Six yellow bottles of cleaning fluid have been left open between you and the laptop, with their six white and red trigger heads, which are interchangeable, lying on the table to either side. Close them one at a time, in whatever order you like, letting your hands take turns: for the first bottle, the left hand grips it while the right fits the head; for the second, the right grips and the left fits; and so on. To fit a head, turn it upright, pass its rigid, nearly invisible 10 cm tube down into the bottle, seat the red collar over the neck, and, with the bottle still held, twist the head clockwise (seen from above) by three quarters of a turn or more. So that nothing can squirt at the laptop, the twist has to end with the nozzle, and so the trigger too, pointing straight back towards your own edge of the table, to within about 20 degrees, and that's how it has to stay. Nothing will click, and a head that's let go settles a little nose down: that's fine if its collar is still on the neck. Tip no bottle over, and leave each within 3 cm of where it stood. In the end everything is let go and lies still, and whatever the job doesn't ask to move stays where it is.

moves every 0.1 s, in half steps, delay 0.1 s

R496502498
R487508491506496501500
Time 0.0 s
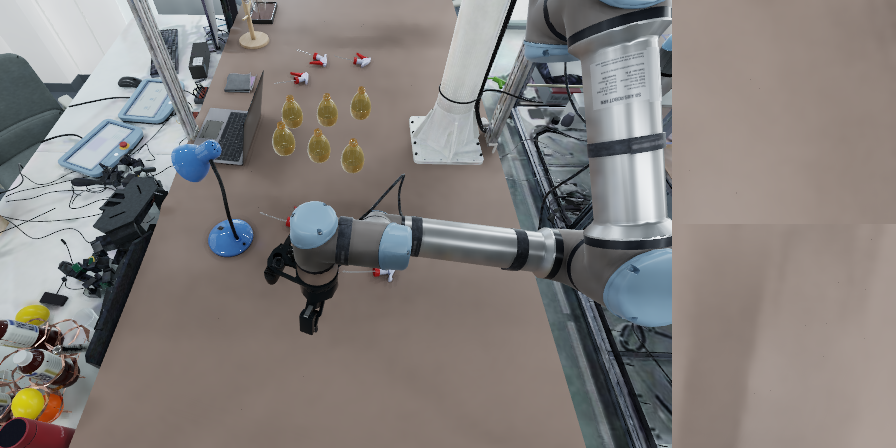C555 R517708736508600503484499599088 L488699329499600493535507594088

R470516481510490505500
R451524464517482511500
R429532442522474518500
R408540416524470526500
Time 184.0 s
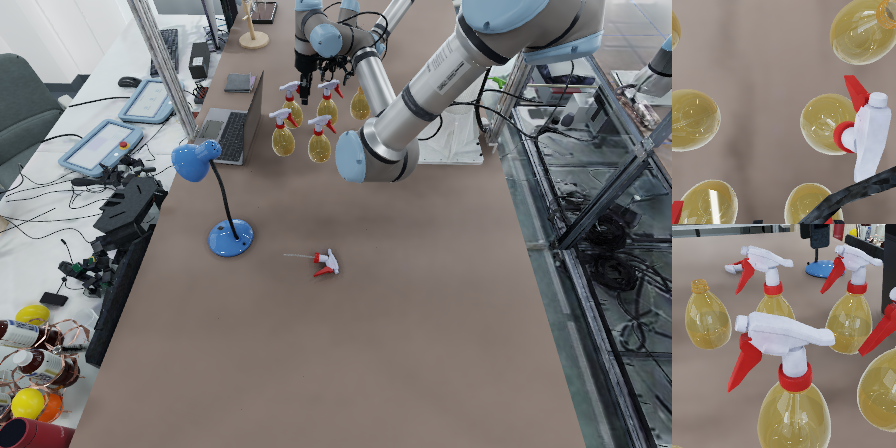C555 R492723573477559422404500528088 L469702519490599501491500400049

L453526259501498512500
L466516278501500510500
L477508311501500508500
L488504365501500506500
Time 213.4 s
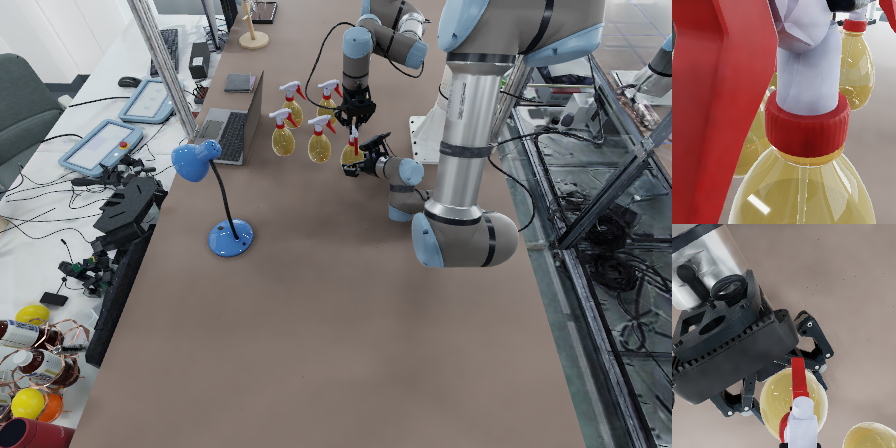C555 R511711492500600500400500491017 L508746495443548566575500566083

R500502502500718500490
R500500502500724500490
R500500502500728500490
R500500502500734500490
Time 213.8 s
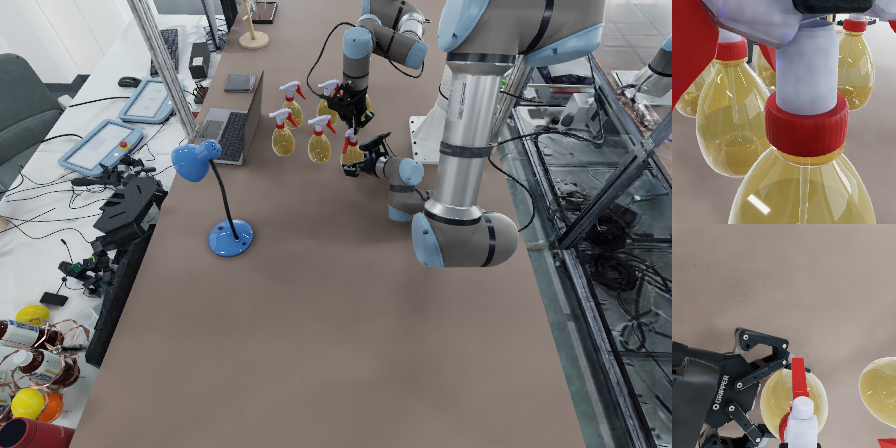C555 R510711492500600500419500558017 L508746495443548566575500566083

R500500502500738500490
R500500502500742500490
R500500502500748500490
R498500500500752500490
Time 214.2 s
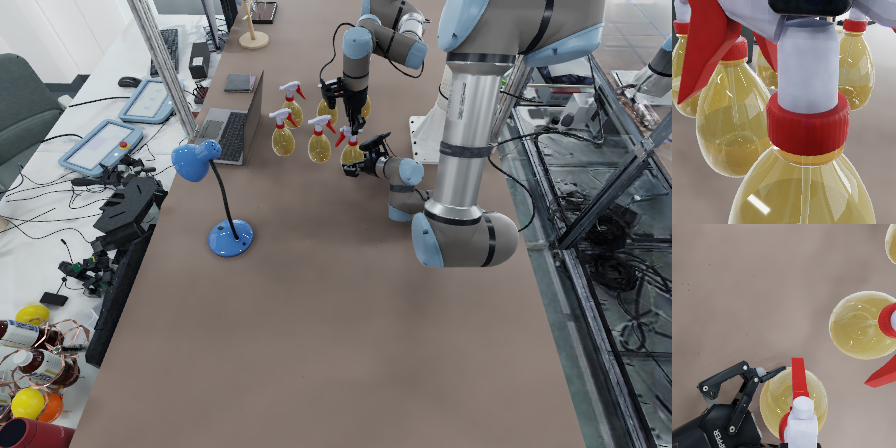C555 R511711492500600500477500597017 L508746495443548566575500566083

R498500500500758500490
R498500500500762500490
R498498500500766500490
R498498500500772500490
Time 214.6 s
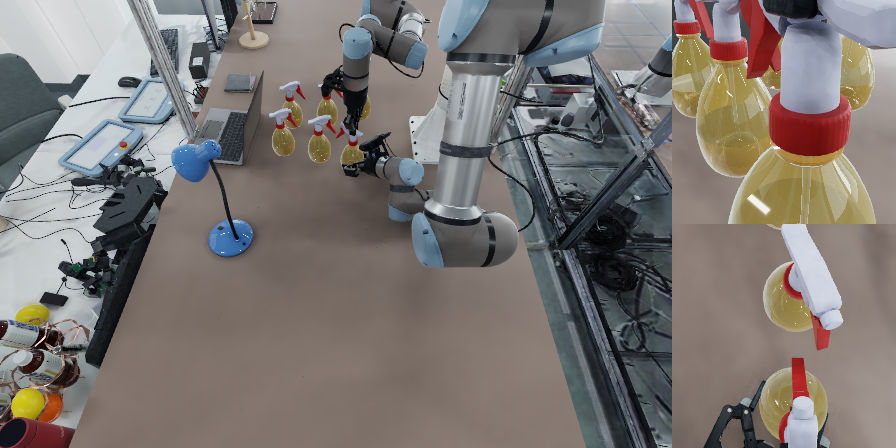C555 R511712492500600500546500589017 L508746495443548566575500566083

R496498500500776500490
R496498502500780500490
R494498503500786500490
R494498503500790500490
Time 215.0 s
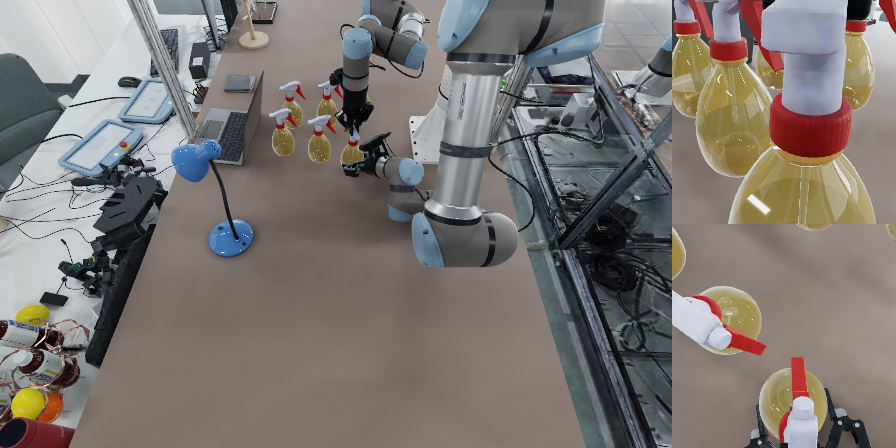C555 R511712492500600500596500528017 L508746495443548566575500566083

R494498503500796500490
R494496503500800500490
R494498503500804500490
R494498503500810500490
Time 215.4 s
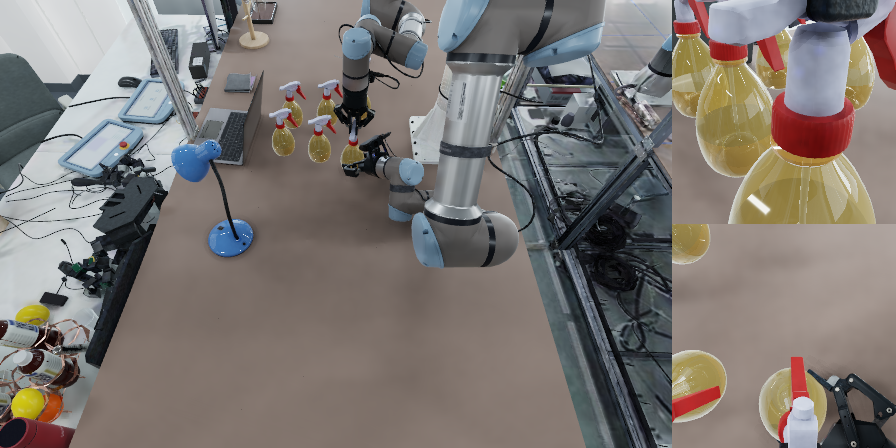C555 R511712492500600500594500467017 L508746495443548566575500566083

R494498503500768500490
R494498503500728500490
R494498503500686500490
R494498505500646500490
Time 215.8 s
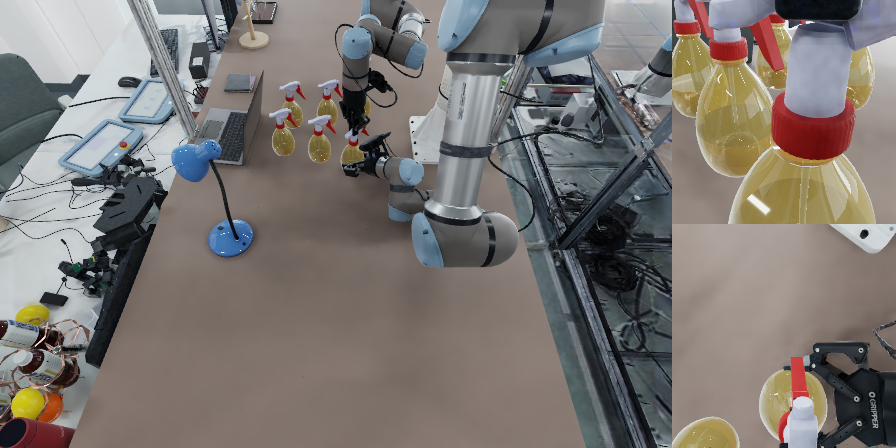C555 R511712492500600500549500413017 L508746495443548566575500566083

R494498505500604500490 L500500500500500500514
R496498504500566500490 L500500500500500500505
R496500504500536500490 L500500500500500500505
R496500504500518500490 L500500500500500500505
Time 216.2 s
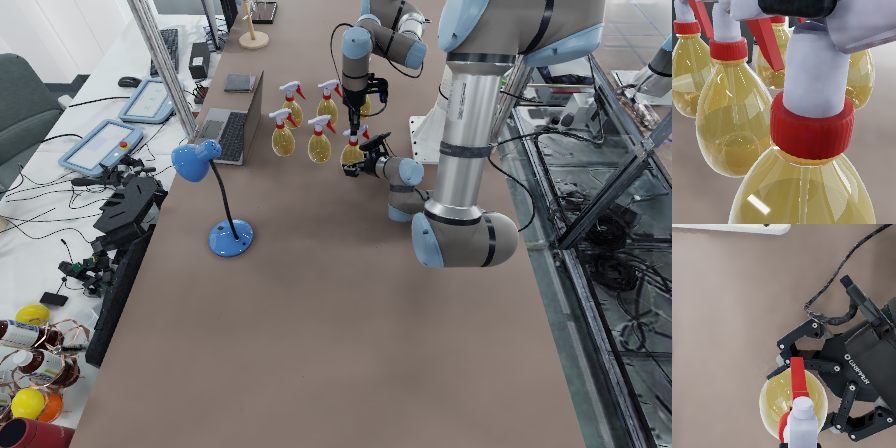C555 R511711492500600500502500400017 L508746495443548566575500566083

R496500502500508500490 L500500500500500500505
R496500502
R496500502
R496500502
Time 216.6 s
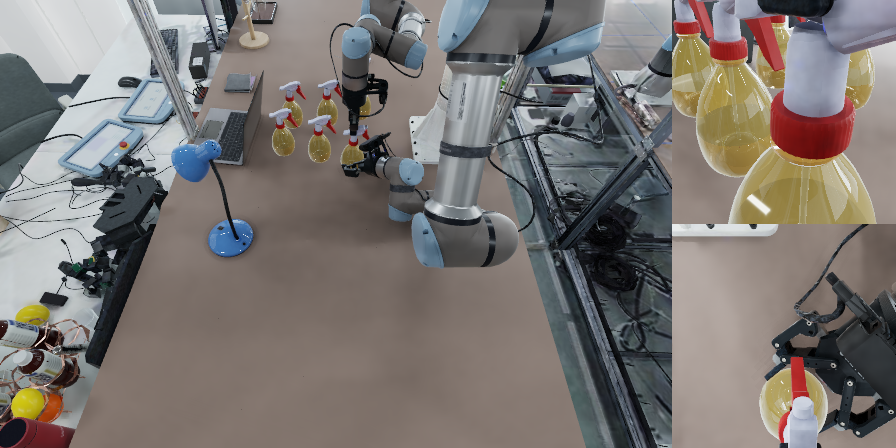C555 R511711492500600500497500400017 L508746495443549566575500566088

hold
hold
hold
hold
hold
